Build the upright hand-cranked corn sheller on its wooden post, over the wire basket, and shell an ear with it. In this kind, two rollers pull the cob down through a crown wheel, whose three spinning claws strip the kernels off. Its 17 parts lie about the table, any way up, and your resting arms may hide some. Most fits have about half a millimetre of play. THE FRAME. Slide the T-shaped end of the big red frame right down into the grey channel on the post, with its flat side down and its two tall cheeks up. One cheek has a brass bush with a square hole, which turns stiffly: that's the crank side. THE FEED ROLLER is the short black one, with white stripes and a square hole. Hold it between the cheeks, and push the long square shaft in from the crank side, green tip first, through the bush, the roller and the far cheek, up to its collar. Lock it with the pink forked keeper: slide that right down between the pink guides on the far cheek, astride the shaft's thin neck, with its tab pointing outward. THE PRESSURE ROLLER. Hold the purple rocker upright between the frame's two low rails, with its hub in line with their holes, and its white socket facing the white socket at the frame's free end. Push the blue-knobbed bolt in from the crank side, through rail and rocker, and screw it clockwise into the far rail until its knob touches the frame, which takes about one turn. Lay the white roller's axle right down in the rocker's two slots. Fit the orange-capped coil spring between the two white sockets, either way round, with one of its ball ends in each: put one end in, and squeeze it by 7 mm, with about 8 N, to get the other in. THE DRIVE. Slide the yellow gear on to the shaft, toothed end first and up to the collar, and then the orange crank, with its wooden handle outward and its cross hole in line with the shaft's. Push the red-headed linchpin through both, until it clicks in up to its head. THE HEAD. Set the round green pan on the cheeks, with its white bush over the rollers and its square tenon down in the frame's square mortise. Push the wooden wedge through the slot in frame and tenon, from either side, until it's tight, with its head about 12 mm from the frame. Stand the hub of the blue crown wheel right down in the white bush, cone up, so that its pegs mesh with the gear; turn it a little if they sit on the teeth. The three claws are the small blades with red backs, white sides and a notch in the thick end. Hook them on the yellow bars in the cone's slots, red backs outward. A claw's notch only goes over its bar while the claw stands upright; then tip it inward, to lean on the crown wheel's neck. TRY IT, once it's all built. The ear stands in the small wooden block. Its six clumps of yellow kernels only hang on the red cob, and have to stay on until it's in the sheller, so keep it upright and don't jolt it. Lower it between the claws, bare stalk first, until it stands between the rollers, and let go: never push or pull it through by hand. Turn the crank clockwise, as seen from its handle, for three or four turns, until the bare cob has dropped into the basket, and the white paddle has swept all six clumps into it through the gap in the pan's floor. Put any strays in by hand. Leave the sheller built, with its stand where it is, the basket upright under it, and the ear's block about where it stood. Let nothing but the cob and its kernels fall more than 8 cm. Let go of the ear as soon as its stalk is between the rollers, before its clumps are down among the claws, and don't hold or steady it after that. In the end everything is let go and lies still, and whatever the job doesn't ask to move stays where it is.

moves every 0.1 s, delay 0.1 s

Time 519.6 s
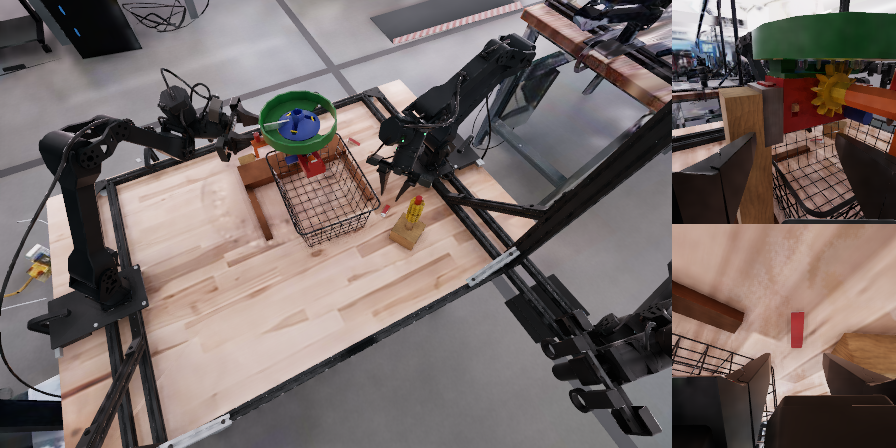C560 R538680378474583450589500454037 L455643404600497493493501400058

R502506501
hold
hold
hold
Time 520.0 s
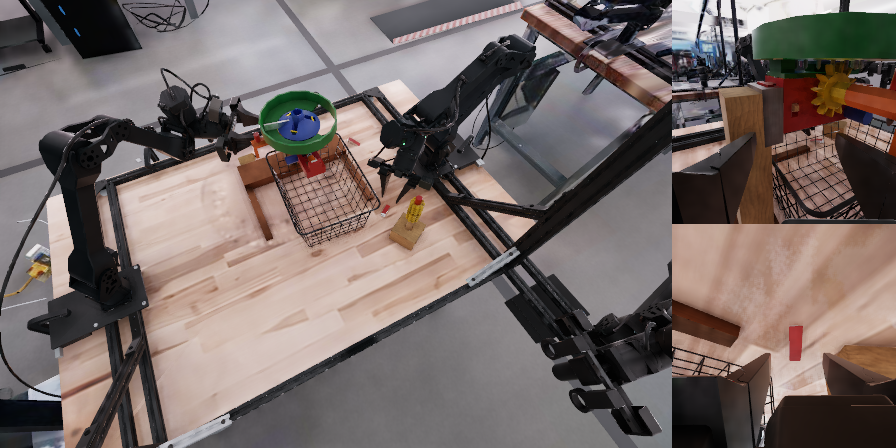C560 R538683379473582450589500454037 L455643404600497493493501400058

hold
R499502498500500500494
R499505497500500499494
R498505496
R498505496
